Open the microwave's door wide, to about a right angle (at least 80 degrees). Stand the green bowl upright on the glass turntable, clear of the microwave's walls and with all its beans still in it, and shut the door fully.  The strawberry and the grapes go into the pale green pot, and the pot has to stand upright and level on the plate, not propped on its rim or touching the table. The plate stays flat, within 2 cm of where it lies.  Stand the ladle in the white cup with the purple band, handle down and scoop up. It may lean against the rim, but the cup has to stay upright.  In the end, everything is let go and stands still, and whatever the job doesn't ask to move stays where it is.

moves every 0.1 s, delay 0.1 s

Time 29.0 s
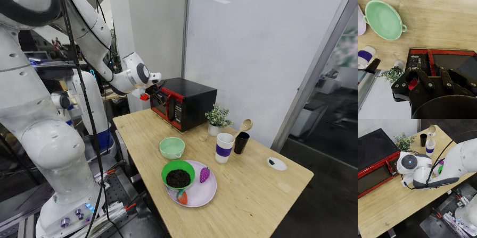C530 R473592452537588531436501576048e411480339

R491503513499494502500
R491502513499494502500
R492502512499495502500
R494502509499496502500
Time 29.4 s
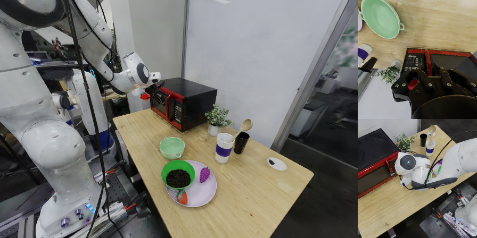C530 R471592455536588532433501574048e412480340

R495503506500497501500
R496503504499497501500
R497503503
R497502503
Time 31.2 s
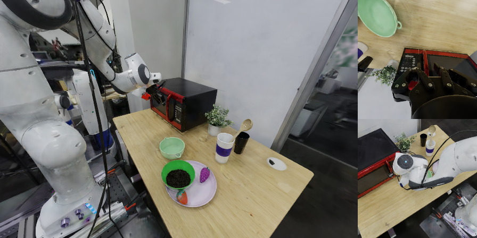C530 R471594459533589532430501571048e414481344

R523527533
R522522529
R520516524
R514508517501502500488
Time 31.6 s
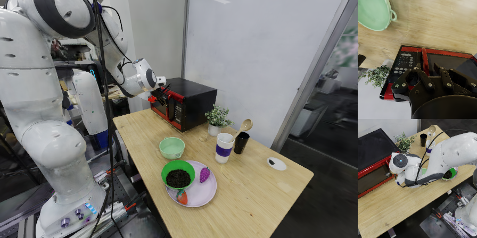C530 R476602466532589533428500570048e421485353

R509502510501502499488
R505499505501501499483
R503498502501501499492
R502498500501501499489
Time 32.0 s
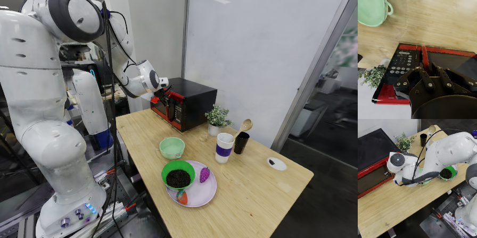C530 R478603470532589533428500570032e423487357

R502499500501501499495
R501499500501501500492
hold
R499499501501501500492
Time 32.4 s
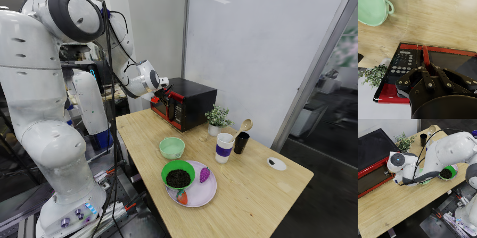C530 R479603469533589533429501570021e423487357

R497500502500501500495
R497500502500500500491
R497500502500500500491
R491500498500502500491
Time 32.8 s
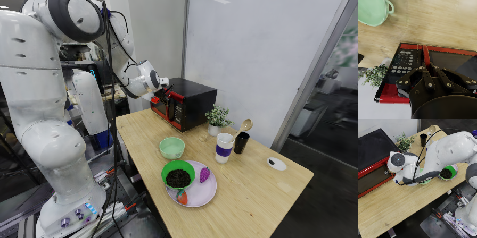C530 R480603469533588533429501571019e424487357

R485500494500504500490
R472500488500508501490
R460500483500512501490
R450500479500514501490
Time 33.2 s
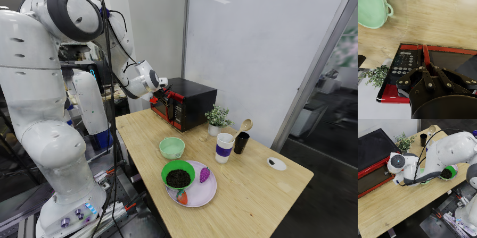C530 R478603468535588532432501574019e422486356

R443500478500516501490
R441500480500516501490
R440501482500516501490
R440501485500515501490
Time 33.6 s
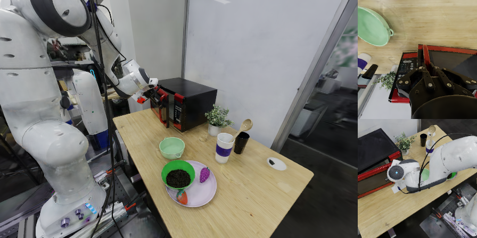C530 R465603463541588525446501584019e417484352

R441502488500515502490
R442502491501515502490
R442503493501514502490
R450503495501512502490
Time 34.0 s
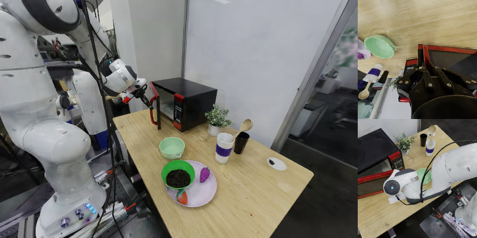C530 R451602459545587518461501592019e411482349

R459503497500509503490
R473503499500505503514
R485503500499503503500
R492503500499501503515
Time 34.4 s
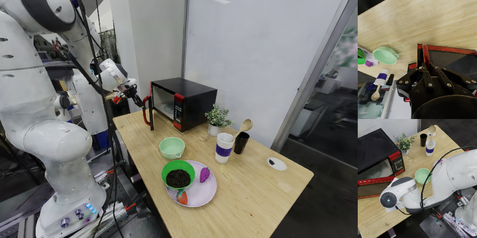C530 R440602458547587515470500595023e409482348

R497503498498501503508
R499492496499500505506
R499480496500499507506
R499459497502496510500
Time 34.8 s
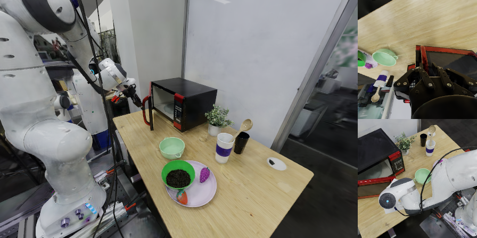C530 R437601459544588515471498596038e408482347

R501442495503494512500
R502430494505492513500
R500424494506491514500
R499435494506491511500
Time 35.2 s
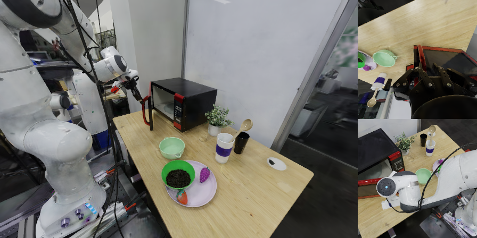C530 R437587460532593519469491595040e406480340

R498450492504493509500
R498474489500495505500
R498490489498496504500
R498499490497497503500
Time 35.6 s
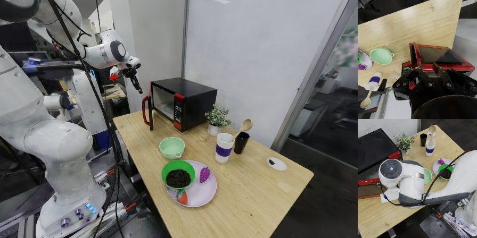C530 R437572461524593528466482592040e404479330

R499502490496497502500
R500502490496497502500
R500501490497498502500
R501500492498498501500
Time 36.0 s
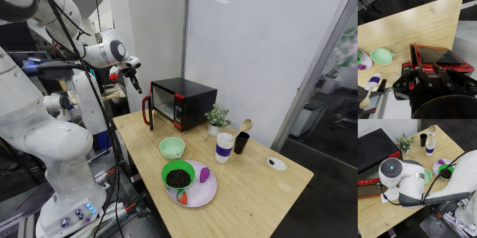C530 R436572460523594527465482592040e404479329

R501499494
R500498495
R499499497
R499500498
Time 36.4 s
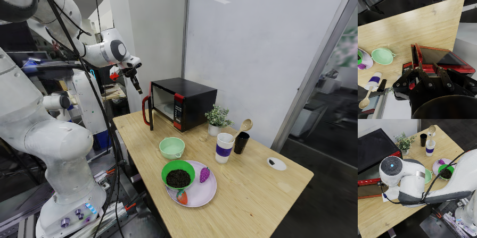C530 R437572459522594525464484592040e404479329

R499501498
R500502498
R500501499
hold
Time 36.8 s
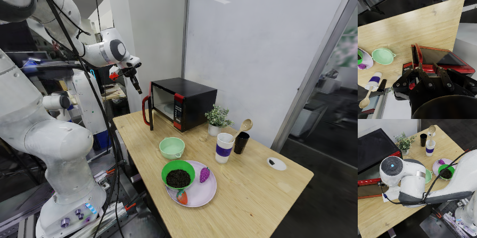C530 R436572458522594525463484592040e404479328

hold
hold
R508500505501499502500
R516499510502499505500
R528498518503497508500
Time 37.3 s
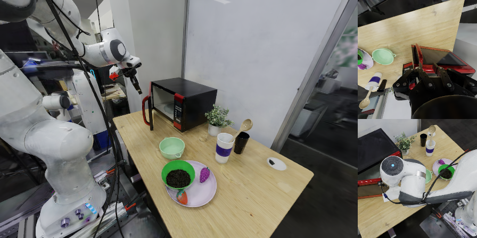C530 R437572458521595525464483592040e404479328

R537496527505496510500
R542496534506495511500
R533499532504496507500
R533501534504496507500
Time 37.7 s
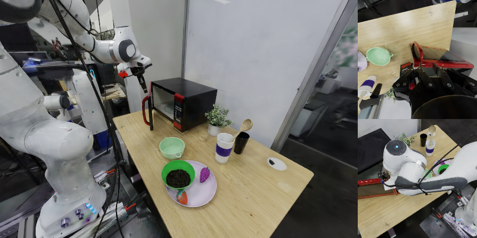C530 R446570461510595530463476590040e407479330

R534502537504495508500
R540501540505495510500
R534502533504496507500
R532513532502497506500
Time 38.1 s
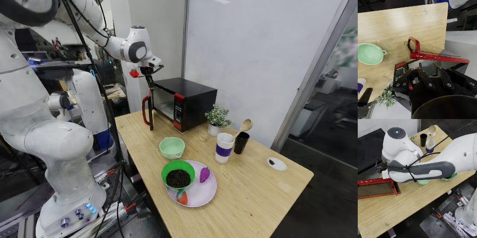C530 R455570467499594535462467587040e411480337

R528524531501496506500
R523524527500497505500
R519534524500498503500
R513541522
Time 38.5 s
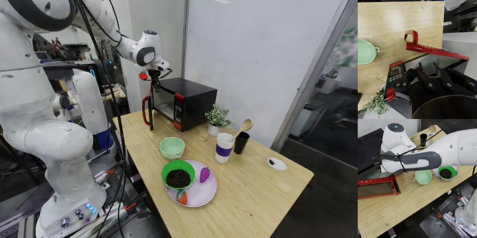C530 R461574473492592537462463584040e415482346

R509546521
R500545520
R491542518501499499500
R478529514501497499500
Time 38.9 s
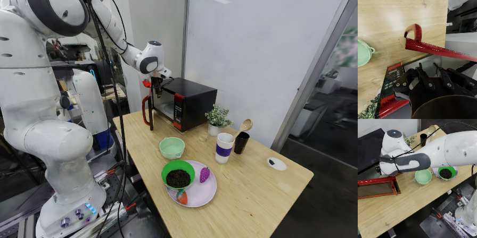C530 R461586476491593536461463584040e417484353

R468518509502497499500
R462508505502496499500
R459503502502497499500
R455501499502496499500
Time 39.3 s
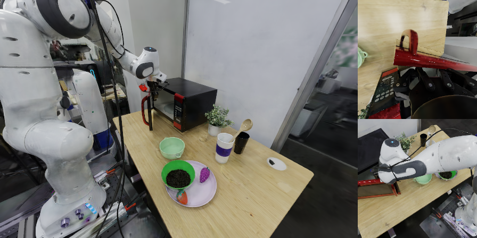C530 R452591479489592537458462582040e416485355

R452502498502497499500
R451502502502496499500
R451502506502496500500
R462503506502497500500
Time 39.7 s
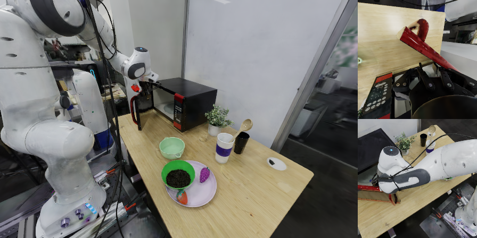C530 R438591479487592538452461578040e413484353

R464503512502497500500
R464503516503496500500
R469503516502497500500
R467504523503496500500
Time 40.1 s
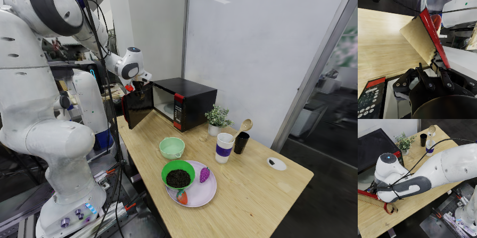C530 R426590482485591539447460574040e411483353

R467505530503495500500
R472506531503496500500
R473506539503495500500
R474506544503494500500
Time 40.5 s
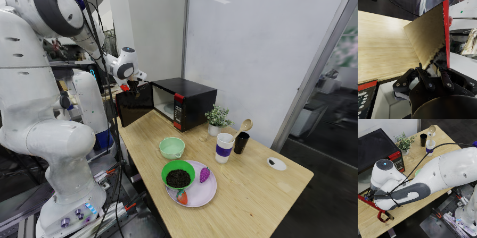C530 R416590486483590539443458570040e410484355

R479505543503495500500
R482506544503495500500
R486506542502495499500
R489506540502495499500
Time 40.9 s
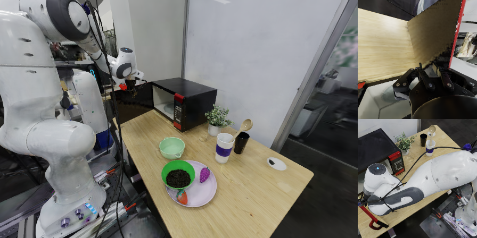C530 R409590494480589540439456566040e409487360

R490506536502495499500
R492506531501495499500
R494506527501496499500
R496506524500497499500
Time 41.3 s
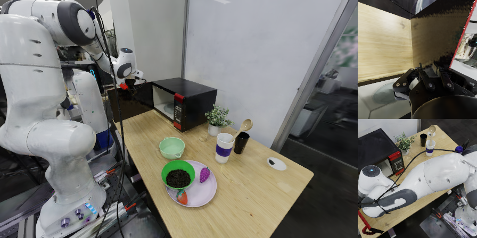C530 R406590501479588542436455563040e409489366

R496506522
R496506521500497499500
R496506520499497499500
R497506518499497499500
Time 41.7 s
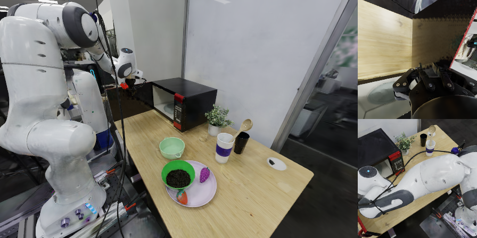C530 R405590504478588542435455561040e410491368

R498506516
R499506513
R500506511
R500506510
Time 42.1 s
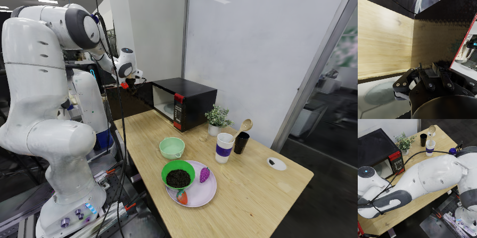C530 R404590506478588542434455560040e410492370

R500506509
R500506508
R500505507
R500503504
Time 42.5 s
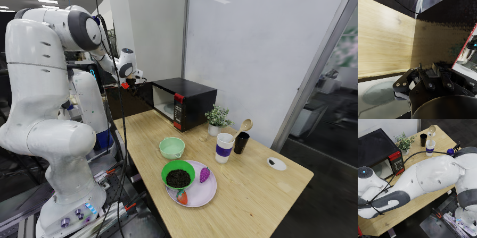C530 R404591508478588541433456559040e410493371

hold
hold
R501498498
R501498498
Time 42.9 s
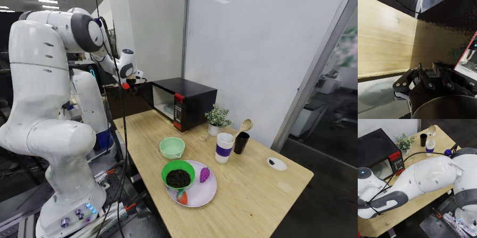C530 R404592509478589541433456559040e410494373

R501498497
R501499497
R500499497
R500499497
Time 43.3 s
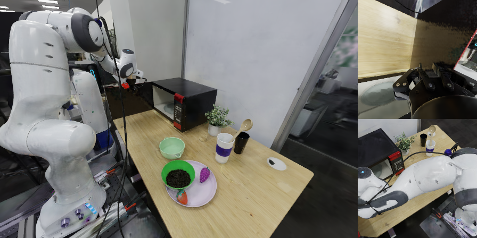C530 R404592509478588541433456560040e410494373

R500499497
R500499497
R508499486
R516499476
R524502464500501498500
R527503456500502496500
R527504452501502494500
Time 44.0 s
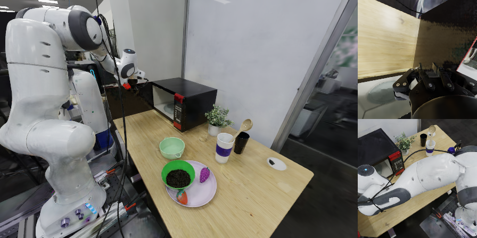C530 R409592505479589540434457562040e411492370

R519503462502501494500
R521505462502501491500
R524506460502502489500
R528508457502504488500
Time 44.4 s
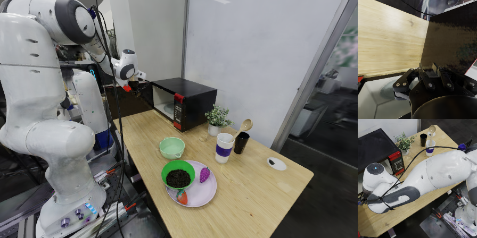C530 R415594494485591539434461564040e411488363

R521506465502505491500
R519505464502505491500
R519504462502505491500
R522505459502506490500
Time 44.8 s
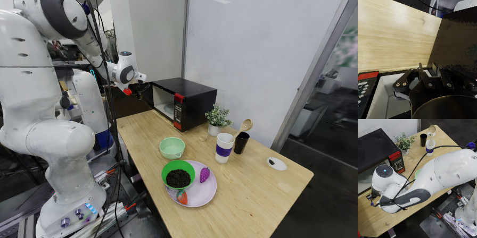C530 R423596484496592539433469567040e410485356

R517503466502505492500
R516503465502504492500
R517503464503504492500
R520504461503505491500
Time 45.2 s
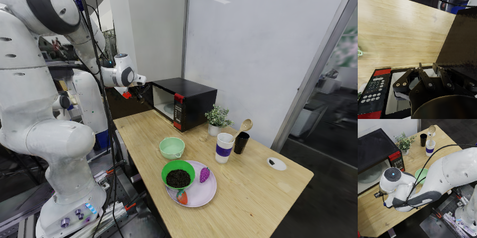C530 R430599474507593537433476571040e410483350

R515503468503504493500
R516502467503504493500
R518502465503504492500
R521503461503505491500
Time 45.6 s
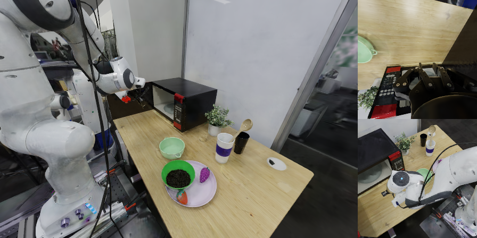C530 R436601464518592536435483574040e410481345

R515502469503503494500
R513503469503503495500
R513503468502503494500
R515504463502504493500
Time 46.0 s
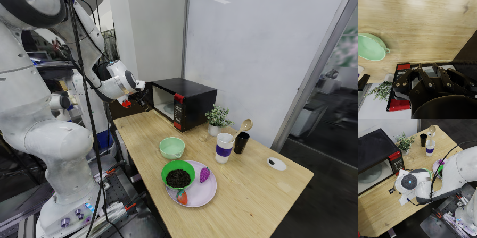C530 R444603454528589535438490577040e410480340

R510503471502503495500
R511503469502503494500
R512503467501503493500
R516505462501504492500
